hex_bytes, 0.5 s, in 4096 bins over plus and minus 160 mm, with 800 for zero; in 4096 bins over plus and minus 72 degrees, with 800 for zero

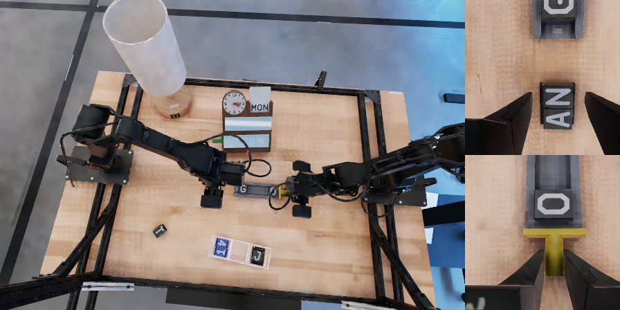R 189 889 184, -50 86 4, 8 0 100, 14. L -44 859 203, 15 99 -1, -9 0 -100, 45. Camera 905, 0 94 34, 100 0 0

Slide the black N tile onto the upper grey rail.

800800800800800800FFF7F78068417FD8028046CD
